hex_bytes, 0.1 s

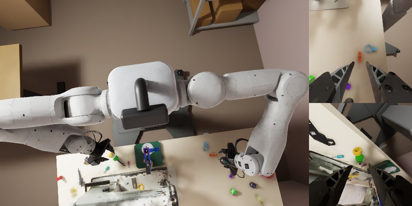R -238 992 -132, 42 83 -37, 66 0 75, 49. L 345 968 -132, -22 98 -2, -5 1 100, 37. Camera 1047, 0 99 16, 100 0 0

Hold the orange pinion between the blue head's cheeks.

8087FC82F8058127F264E8008008008008008008AA
